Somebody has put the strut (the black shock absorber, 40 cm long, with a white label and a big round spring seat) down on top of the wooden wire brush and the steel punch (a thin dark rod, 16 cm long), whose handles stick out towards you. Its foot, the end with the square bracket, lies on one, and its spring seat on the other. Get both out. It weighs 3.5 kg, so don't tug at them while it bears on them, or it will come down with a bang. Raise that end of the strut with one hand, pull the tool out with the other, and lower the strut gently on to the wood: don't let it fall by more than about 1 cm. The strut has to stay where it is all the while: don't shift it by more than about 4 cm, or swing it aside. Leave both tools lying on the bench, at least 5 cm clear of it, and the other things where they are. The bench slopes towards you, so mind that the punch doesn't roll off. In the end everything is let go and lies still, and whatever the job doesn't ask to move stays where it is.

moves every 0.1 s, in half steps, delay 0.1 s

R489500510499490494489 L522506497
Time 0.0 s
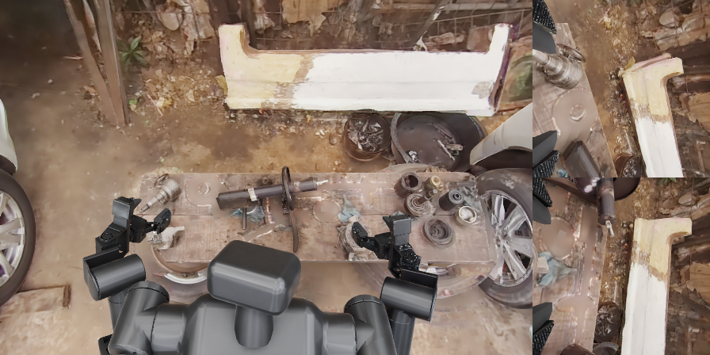C565 R586778349482558579598501521083e581763229 L420776359525558578595502468082e424768240

R476502518498482488489 L545512491498498500500
R457504535495466481491 L588522482494498501500
R442508545494454475495 L616530478492498501500
R437506552493450471500 L636532475492502499500
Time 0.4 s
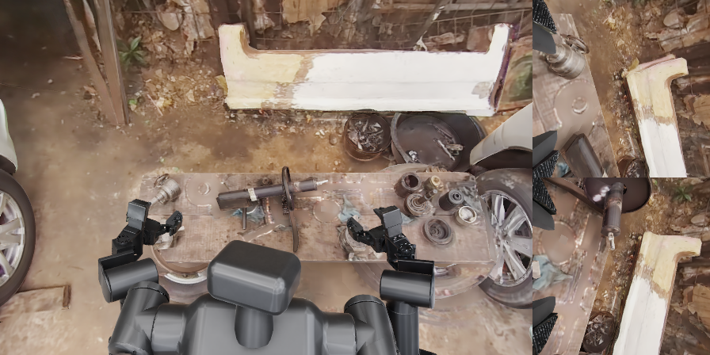C565 R580779354475562574592491538072e591760234 L430779357521560577596503471082e428768238

R435510551493450469500 L637532472492502499500e535502489
R437506552493448469500 L639532472492500499500
R437510548493448471500 L641532472491502497500
R439508550493450471500 L640532474491502497464
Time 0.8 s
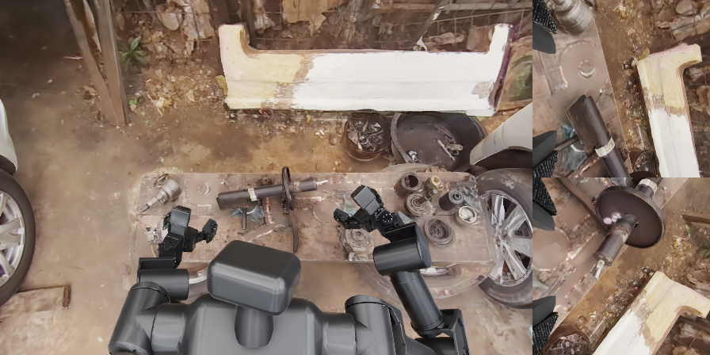C565 R565780366464573558564474573072e611747256 L459787351519565574596503473082e438769236

R439510550493450469500 L636534477492500499464
R442508554495450466500 L639536480492500499468
R441510552493450469500 L637540483492500499481
R450524544493450469500 L632542488492500501494
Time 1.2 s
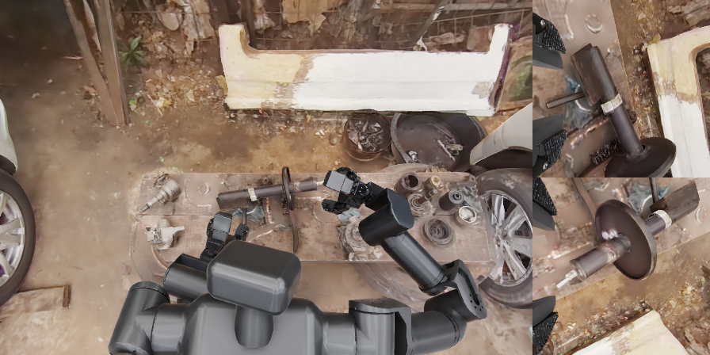C565 R553782376464584540526468591072e615736279 L484794347516569570597502476048e446770239

R459536539493450469500 L638544487490500500500
R469558525492456473500 L640544486490500500500
R479566521494462477500 L634544489492498501500
R488560512496478485500 L628544492494500501500
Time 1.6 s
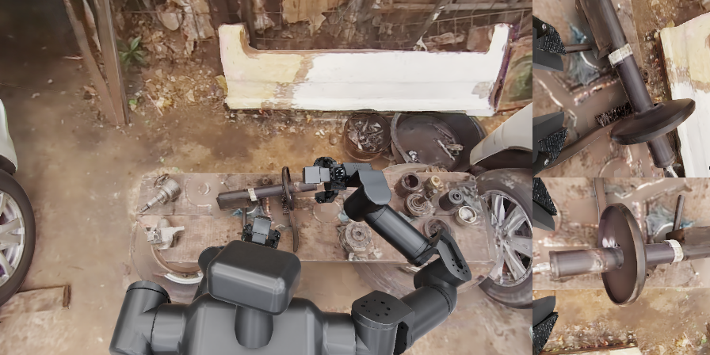C565 R545791382471592526488470595072e610733293 L510804345513574566598502479047e448772251

R491544509499492494500 L623546495492500501500
R497524505 L589552514494500503500e508500600
R498512500 L562556535496502503500
R498506500 L526546534
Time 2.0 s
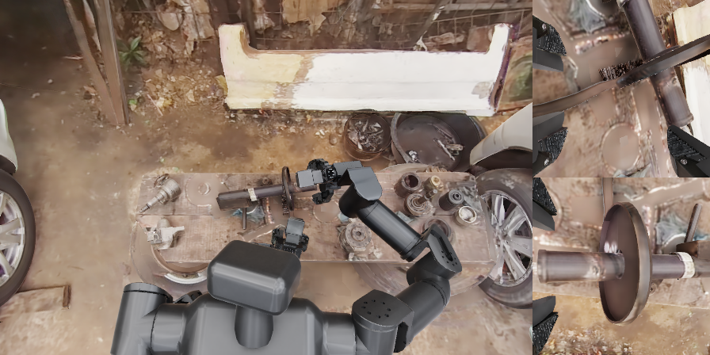C565 R544797384472593524484471594072e607734296 L529815347512577562598502479047e450773267

R498504498 L510530527
L504514514e490498526
L503502506e491498520
hold
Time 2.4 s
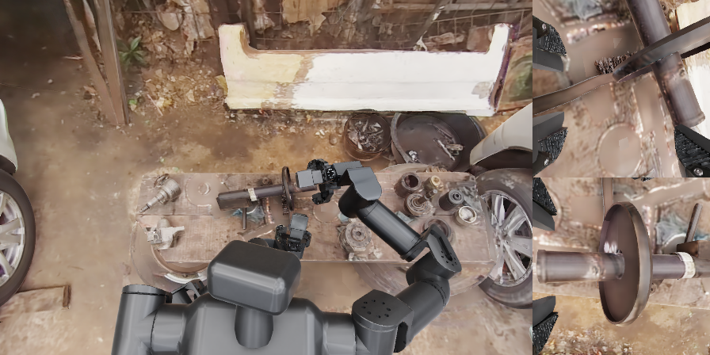C565 R544797384472593524484471594072e607734296 L531819350512577562598502479047e450772273

hold
hold
R497512505
R493522509
R492540513
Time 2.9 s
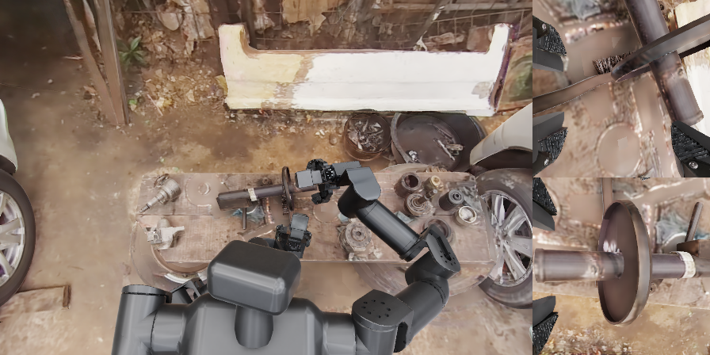C565 R543799384472593525484470594072e606735297 L531819350512577562598502479047e449772274

R491550518 Le483496523
R492546513 Le480496529
R493538509
R497522507498502500460 L501502504500498500500
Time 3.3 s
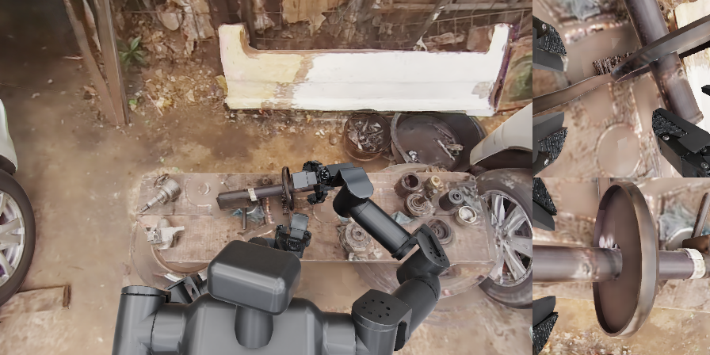C565 R541808388472593525484470594072e602738299 L531819351512577563598502479047e448771277

R500512500498500500460 L501506506
R502502502498500500460 L501514518500494498500e496494529
R500500500498500500460 L502520528500490498500e500492536
R502502498498500500460 L501522530500492502500
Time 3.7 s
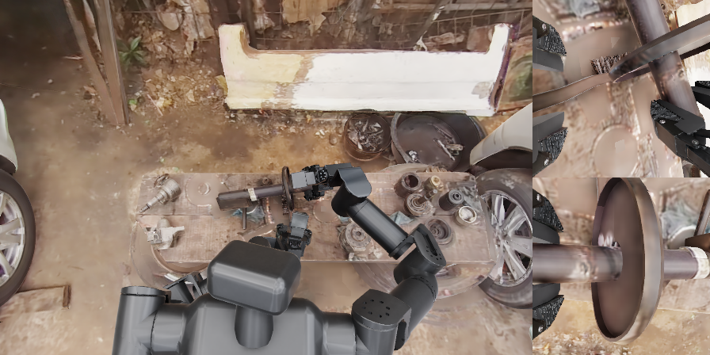C565 R541809388472593524484471594042e601739299 L531821353511577563598501482047e449771279

R502502498500500500460 L502522528500492500500
R500498498500500498460 L502520528500494500500
R498496498 L498520525e497490535
R496486499499500492490 L497512521e490490538
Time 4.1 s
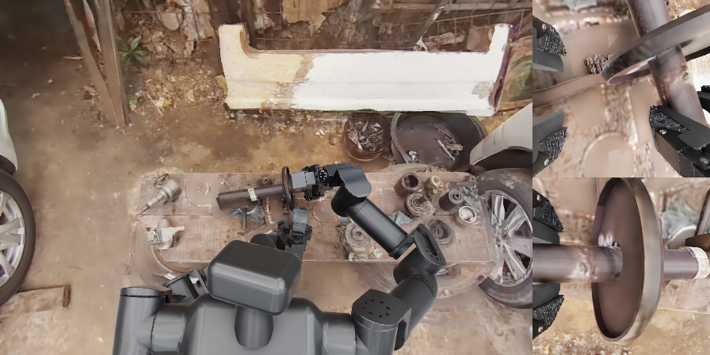C565 R541809388472593524484471594042e601739299 L532826358508577563599502486047e451770282

R493478497500500488490 L496510515
R488470500502500488490 L495508509
R485464506504498489490 L495504505
R483464511505498493490 L496500503500498500460
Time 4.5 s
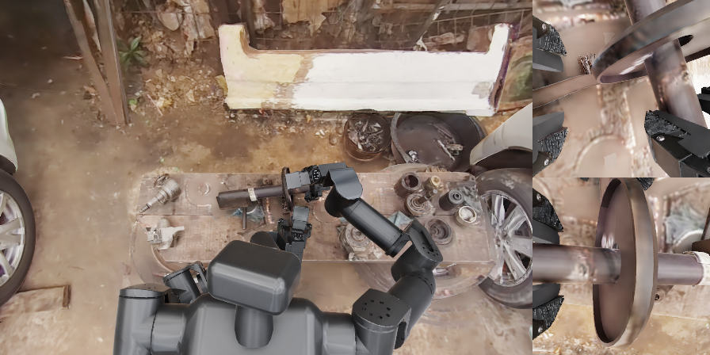C565 R541807386482596523482474595043e599738302 L532827360508577563599502486047e450769286

R485470508504498497490 L496500503500498500460e484490529
R487476510 L496500503500498500462e484490529
R489480510 L493500505502500502478
R491482509 L494504501500498500480
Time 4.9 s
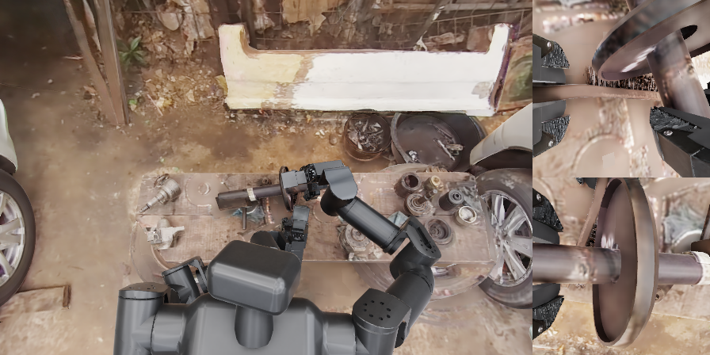C565 R540806386484596523481474595043e598737303 L532827361508577564599502486021e449768289

R491482509 L496502501500498500480
R491482509 L498502498500498500480
R491482509
R493486509
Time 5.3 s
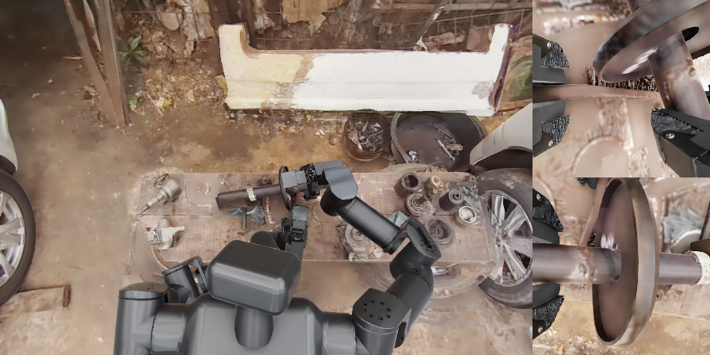C565 R540805387484596523481474595043e598737303 L532827361507577564599502487021e449768289

R495490507
R497494507
R499496504
R499498504
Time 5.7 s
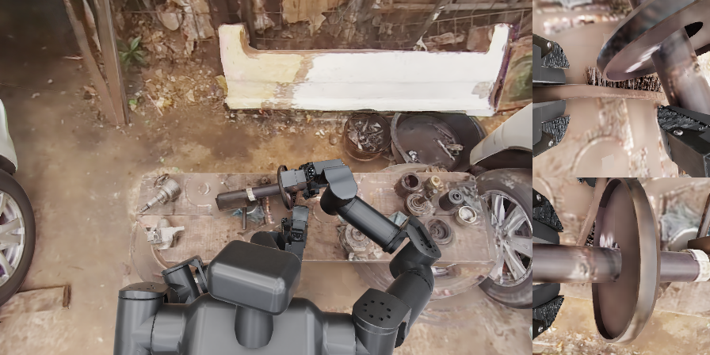C565 R539804387483596524481473594042e598737303 L532827361507577564599502487021e449768289

R500498502
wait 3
L497498496498502500490
L499494492
L498490472496510501490
L499486454496516501490
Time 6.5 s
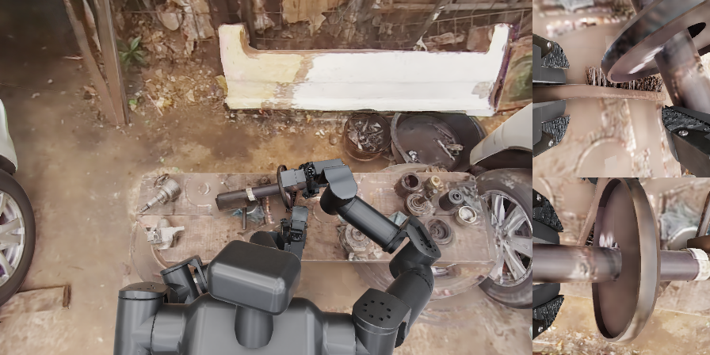C565 R539803387483596524481473594042e598737303 L531827359508578562599502485021e447768289

L498488438496526501490
L500492423496536501490e439498501
L497492432498542500490e435492512
L498490446500544500490
